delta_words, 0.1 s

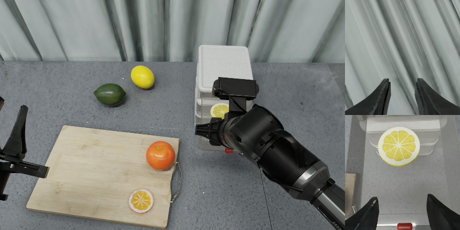R 120 506 355, 3 82 57, 100 1 -7, 44. L -221 306 252, 24 -39 89, 92 38 -8, 23. Camera 653, 0 78 62, 100 0 0

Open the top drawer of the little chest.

R up 1 away 16 tipnear 1 ccw 1 tipright 1 open 19 L right 0 tipaway 0 open 2
